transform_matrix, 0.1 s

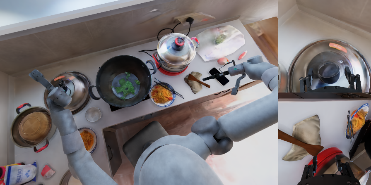R 185 -569 130, 41 49 -77, 12 81 58, 43. L 720 248 181, 74 19 -65, 25 -97 0, 70. Camera 176 13 931, 25 -19 -95, -61 -79 0
right matrix: -0.906 0.115 0.407 0.185 0.324 0.806 0.495 -0.569 -0.271 0.580 -0.768 0.130; gripper: 0.043
left matrix: 0.629 0.246 0.737 0.720 0.160 -0.969 0.187 0.248 0.760 0.001 -0.649 0.181; gripper: 0.070

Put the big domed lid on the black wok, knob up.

right matrix: -0.906 0.115 0.407 0.185 0.325 0.806 0.495 -0.569 -0.271 0.581 -0.768 0.130; gripper: 0.044
left matrix: 0.626 0.269 0.732 0.720 0.175 -0.963 0.205 0.247 0.760 0.000 -0.650 0.165
